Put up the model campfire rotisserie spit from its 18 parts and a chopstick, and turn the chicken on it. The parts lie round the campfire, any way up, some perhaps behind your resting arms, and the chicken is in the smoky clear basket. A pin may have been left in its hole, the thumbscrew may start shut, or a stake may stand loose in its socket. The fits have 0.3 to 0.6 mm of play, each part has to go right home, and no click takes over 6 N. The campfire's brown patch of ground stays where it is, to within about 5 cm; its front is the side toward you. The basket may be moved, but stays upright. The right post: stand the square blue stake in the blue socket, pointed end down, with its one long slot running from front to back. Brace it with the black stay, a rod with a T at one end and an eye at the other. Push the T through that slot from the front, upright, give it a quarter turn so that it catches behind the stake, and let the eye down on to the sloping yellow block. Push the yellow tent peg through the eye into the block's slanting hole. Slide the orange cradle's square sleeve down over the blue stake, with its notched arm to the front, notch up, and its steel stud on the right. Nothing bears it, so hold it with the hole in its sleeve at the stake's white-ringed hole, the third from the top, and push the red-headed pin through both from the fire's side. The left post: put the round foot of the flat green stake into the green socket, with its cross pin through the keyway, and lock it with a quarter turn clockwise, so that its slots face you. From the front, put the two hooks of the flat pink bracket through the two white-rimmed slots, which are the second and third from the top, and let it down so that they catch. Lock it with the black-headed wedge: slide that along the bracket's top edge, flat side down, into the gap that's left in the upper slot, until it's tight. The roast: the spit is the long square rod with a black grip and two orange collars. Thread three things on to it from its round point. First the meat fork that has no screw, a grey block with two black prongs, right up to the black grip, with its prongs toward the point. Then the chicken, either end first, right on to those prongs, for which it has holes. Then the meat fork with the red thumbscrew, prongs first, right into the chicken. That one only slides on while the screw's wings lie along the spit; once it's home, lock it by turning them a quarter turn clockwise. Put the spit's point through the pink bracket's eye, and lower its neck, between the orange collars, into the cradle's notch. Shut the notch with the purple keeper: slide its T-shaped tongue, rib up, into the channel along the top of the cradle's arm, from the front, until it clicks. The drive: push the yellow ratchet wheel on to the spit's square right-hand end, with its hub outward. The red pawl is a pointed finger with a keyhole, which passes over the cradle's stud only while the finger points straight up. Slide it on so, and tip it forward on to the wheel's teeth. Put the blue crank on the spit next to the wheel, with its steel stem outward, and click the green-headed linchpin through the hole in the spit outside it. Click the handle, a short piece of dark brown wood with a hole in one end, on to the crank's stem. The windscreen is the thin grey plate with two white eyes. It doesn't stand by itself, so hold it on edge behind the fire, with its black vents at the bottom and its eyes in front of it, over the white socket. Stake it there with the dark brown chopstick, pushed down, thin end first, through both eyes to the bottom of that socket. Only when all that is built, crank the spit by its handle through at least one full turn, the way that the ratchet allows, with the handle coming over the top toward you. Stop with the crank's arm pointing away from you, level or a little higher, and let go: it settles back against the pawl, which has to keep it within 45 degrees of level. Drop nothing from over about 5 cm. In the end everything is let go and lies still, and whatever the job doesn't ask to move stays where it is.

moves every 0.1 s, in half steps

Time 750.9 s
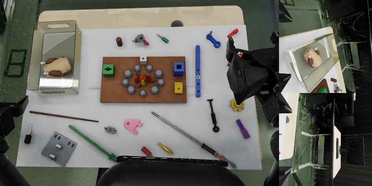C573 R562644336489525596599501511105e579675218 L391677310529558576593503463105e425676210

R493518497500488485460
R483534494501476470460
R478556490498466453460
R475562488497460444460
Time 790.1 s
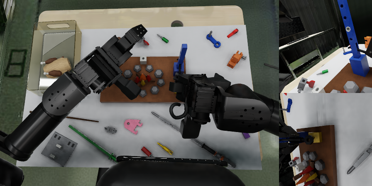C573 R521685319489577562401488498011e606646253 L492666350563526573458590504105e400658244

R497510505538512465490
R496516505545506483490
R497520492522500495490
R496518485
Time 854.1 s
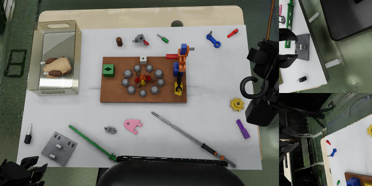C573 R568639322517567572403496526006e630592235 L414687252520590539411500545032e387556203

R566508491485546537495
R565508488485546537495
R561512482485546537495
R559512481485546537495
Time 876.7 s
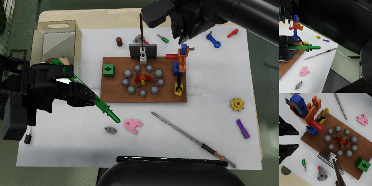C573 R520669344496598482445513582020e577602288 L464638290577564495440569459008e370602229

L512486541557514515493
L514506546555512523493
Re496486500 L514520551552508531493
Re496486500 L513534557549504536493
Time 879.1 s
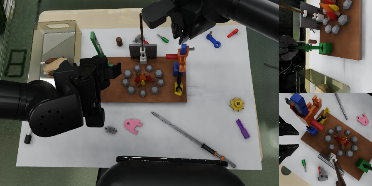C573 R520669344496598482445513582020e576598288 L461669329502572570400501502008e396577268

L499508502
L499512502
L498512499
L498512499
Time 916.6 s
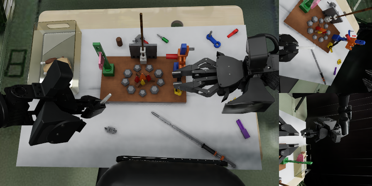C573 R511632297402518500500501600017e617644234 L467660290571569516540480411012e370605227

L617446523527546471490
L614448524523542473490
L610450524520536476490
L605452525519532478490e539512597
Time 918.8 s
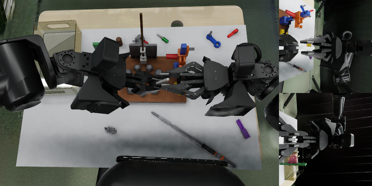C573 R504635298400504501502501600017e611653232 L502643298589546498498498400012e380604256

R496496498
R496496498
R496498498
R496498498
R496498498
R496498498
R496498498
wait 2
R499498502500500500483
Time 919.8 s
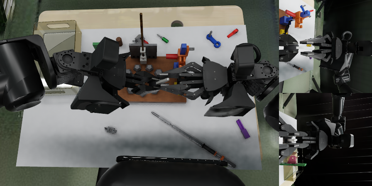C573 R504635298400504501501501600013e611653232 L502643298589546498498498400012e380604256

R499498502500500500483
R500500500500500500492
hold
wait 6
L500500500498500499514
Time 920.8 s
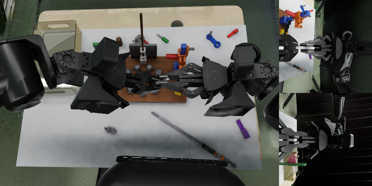C573 R504635298400504501501501600005e611653232 L502643298589546498498498400012e380604256

L500500500500500500512
L500500500500500500510
hold
hold
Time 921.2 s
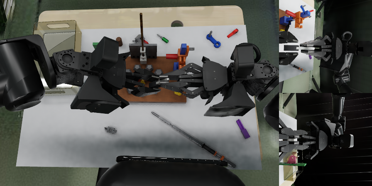C573 R504635298400504501501501600005e611653232 L502643298589546498498498400022e380604255

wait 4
L485492500
L470484499502500501500
R521508498497500501496 L457482502510500498500
R541516497495502502496 L453482498517502497500
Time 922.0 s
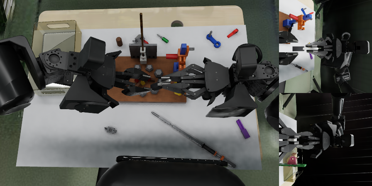C573 R506635297400503501501502600005e612652230 L495640298589546499498502400022e376604249

R576520498479512503496 L457502493533504495500
R599520491465516508496 L464520488550508492500
R601510492451522510496 L472530480557510491500
R593502495438524511496 L475530482560508490500
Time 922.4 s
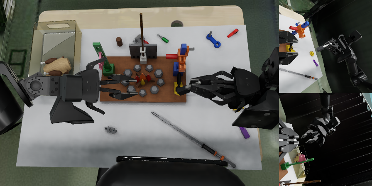C573 R524636296401497512511531594005e620645217 L488642297592538511494541409022e371607236

R547500508433520511496 L477528483560508490500
R505502522431516512496e502498501 L476530485560508490500
R453516525431510516496e482530534 L475530488561508491500
R419522527433508520496 L474530490561508493500
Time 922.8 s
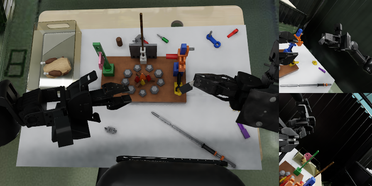C573 R522638300403497526515575565005e620645216 L484647294595524520494579439022e370609229

R390542513432504519496 L474530490561508491500
R379550504433502520496 L472530489561508491500
R379554486438502520496 L472532489559508492500
R385556478443502518496 L475530488558510494500
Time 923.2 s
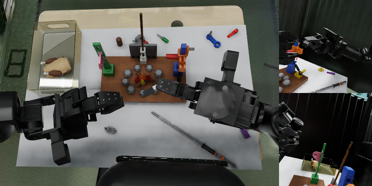C573 R499649300405498531505597524005e608658221 L478652291597506521498598481022e370610229

R405546472454500514496 L476528489546508495500
R424538474462500511496e435548479 L479524493536504494500
R459522483478500505496e459528483 L489516495519502498500
R485508493492500503496 L496508498
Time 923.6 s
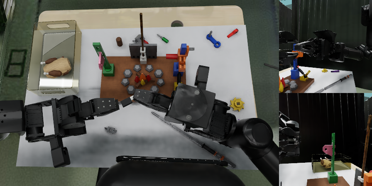C573 R487655296405499531500600502005e597667218 L475655290598499519500600502022e370611229

hold
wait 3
L515502500
L530502503498498499500
L537500502
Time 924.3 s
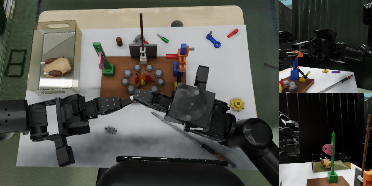C573 R487656296405499531500600502005e597667218 L477655291598499520500600502022e371612231

L535502501
L529502500
L522502499
L512500499
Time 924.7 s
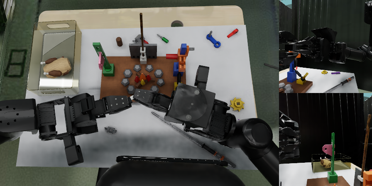C573 R487656296405499532500600502005e597667218 L483655291598499520500600502022e372613234

L505500498
hold
hold
L501502498500500500477
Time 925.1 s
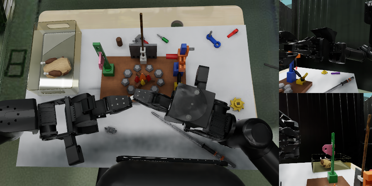C573 R487656296405499532500600502005e597667218 L484655291598499520500600502022e372613235

L501502498500500500477
L501502498500500500486
L501500498500500500488
L501500498500500500488
L501500498500500500488
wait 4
R500500500500500500514
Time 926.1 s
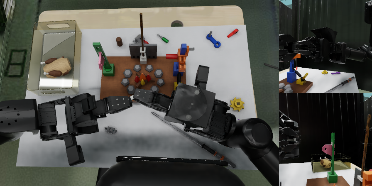C573 R487656296405499532500600502006e597667218 L484655291598499520500600502012e372613235

R500500500500500500514
R500500500500500500512
hold
hold
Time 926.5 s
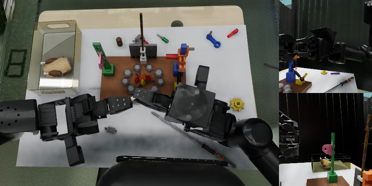C573 R487656296405499532500600502018e597667218 L484655291598499520500600502012e372613235

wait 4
R519500493
R539500487
R550502483 L486496507499500497490
R548502482 L474492512496498494490
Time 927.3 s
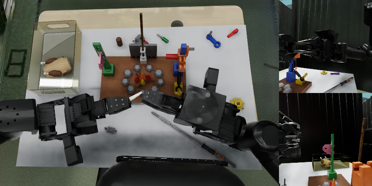C573 R494655294405498532499600502019e602663215 L482655291598498520502600501013e372613235

R530502487 L485472513489496477490
R510502493 L502454505480496462490
L514448502470492451490
L517444506464490444490
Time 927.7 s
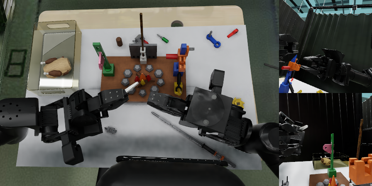C573 R496656293405499532499600502019e605661213 L482645294592473528532594486013e373616237

L510452511463486441490
L500460520461482442490
L487476527460478444490
L480486533459478446490
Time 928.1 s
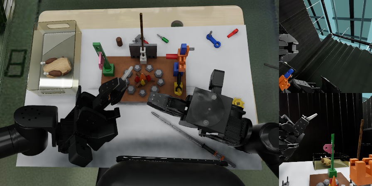C573 R496655293405499532499600502019e605661213 L480637300569449552570565471013e376622242

L470508537457474449490e516546508
L463518536456470451490e516548503
L454536532456466453490
L452548528455466455490
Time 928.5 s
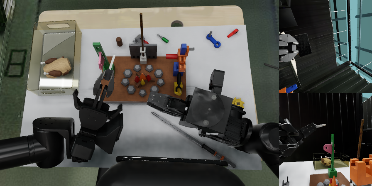C573 R496655293405499532499600502019e605661213 L470642308534452581593527477013e379630244

L451564521456466462490
L453570516456466466490
L468556521467476476490e513542482
L481538527481486484490e512536479
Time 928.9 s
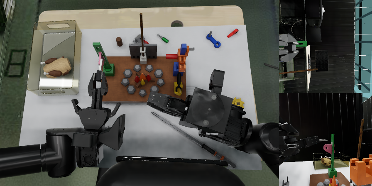C573 R496655293405499532500600502019e605661213 L462655313508472596600502493013e382638243

L486520531491490491490
L496508527497496497490
L501500516
L501498507e501506494
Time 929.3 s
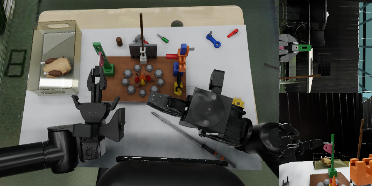C573 R496655293405499532500600502019e605661213 L460657317504474597600500496013e383640242

L502496501e502506492
hold
hold
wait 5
L500502504498498499490
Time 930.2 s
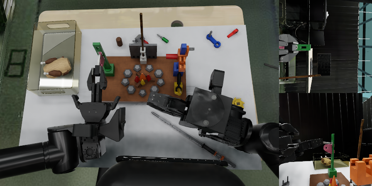C573 R496655293405499532500600502019e605661213 L460657317504474597600500496013e383641242

L501502507496498498490
L502500510
L504498511
L501498512e504514486
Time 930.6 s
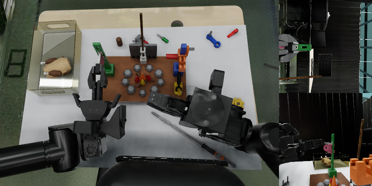C573 R496655293405499532500600502019e605661213 L461657318503476597600499496013e384641242

L500500513e503516484
L497502512
L499502511
L499502506
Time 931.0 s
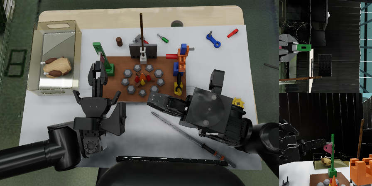C573 R496655293405499532500600502019e605661213 L460657320503476597600499497013e384643240

hold
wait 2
L502500510
L502502519500498500490
L501502522
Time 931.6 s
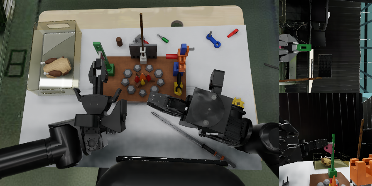C573 R496655293405499532500600502019e605661213 L461657323502476597600499497013e385644241

L501502522
L499502522e506514492
L500502520e507514490
L499500513
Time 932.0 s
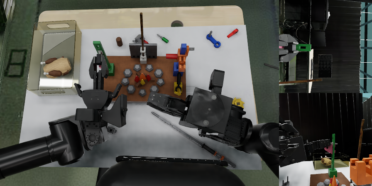C573 R496655293405499532500600502019e605661213 L461657326502475597600499497012e386645240

L500500509
L499502497
L500502491
L500502491
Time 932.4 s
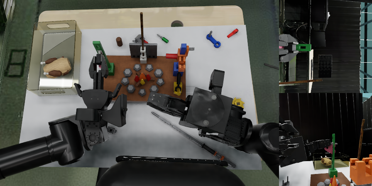C573 R496655293405499532500600502019e605661213 L461657326502475597600499498012e386645240

L501502494e499506488
L502502496e501506489
hold
hold
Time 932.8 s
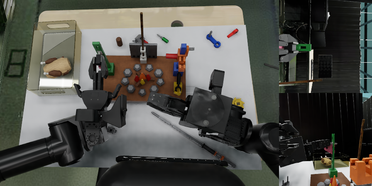C573 R496655293405499532500600502019e605661213 L460658325502475597600499498013e386646239

hold
R500500500500500500511 L501502498500500500515
R500500500500500500511 L501502498500500500515
R500500500500500500507 L500500500500500500513
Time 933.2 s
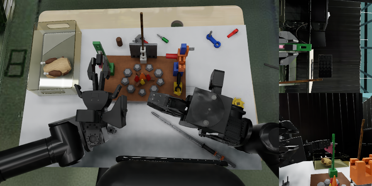C573 R496655293405499532500600502028e605661213 L461658325502475597600499498024e386646239

L500500500500500500505
hold
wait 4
R516514490504484491500 L498504481
R531526477508470484500 L497508463
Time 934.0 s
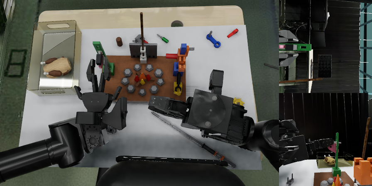C573 R498657290403502524503600503029e607659217 L461658323502475597600499498027e386646238

R548538478514460474500 L498514453
R555542472518452466500 L498514453
R561546473519452458500 L497510472e498510471
R563546474521454455500 L498504490e501512474
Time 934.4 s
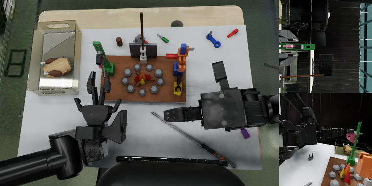C573 R509667282404526491524595519029e615649231 L461660315503476597600499497027e385647234

R561546473525456452500 L496498500
R559542472525458452500
R557540471527462451500
R555540471529466447500
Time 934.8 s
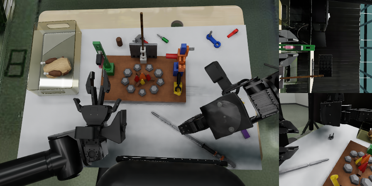C573 R521677275425561474547576544029e617640242 L460660315502476597600499498027e385647232

R553538467530468445500e515438544
R554538465531468446500e512438541 Le504510486
R555540466532470444500 Le505510485
R554538463531474446500
